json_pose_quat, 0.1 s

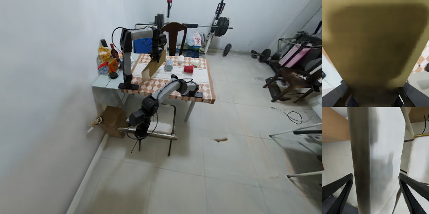R -474 39 73, -31 24 -92, 95 1 -32, 98. L 220 72 176, 2 2 -100, -26 -97 -2, 47. Camera -718 -129 737, 58 9 -81, 16 -99 0
{"right": {"position": [-0.474, 0.039, 0.073], "rotation": [0.197, -0.705, -0.681, 0.030], "gripper": 0.098}, "left": {"position": [0.220, 0.072, 0.176], "rotation": [0.009, -0.991, 0.132, -0.007], "gripper": 0.047}}

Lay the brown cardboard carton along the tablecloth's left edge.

{"right": {"position": [-0.474, 0.040, 0.073], "rotation": [0.198, -0.705, -0.681, 0.029]}, "left": {"position": [0.260, 0.094, 0.193], "rotation": [-0.006, -0.993, 0.114, -0.033], "gripper": 0.005}}
